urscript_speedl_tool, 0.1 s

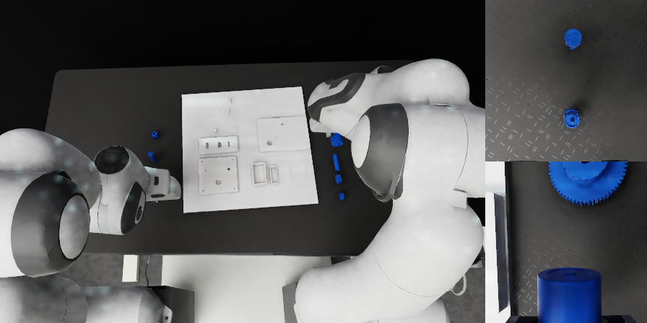R 258 988 455, -21 98 -3, 98 21 5, 32. L -275 990 263, 0 100 -3, 100 0 6, 33. Camera 1057, -1 94 35, 100 1 0

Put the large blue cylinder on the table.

speedl(in_tool([0.000, 0.000, 0.000, 0.00, 0.00, 0.00]), a=5) # right
rq_move(255) # right
speedl(in_tool([0.005, 0.001, -0.002, 0.02, 0.00, -0.01]), a=5) # left
rq_move(146) # left
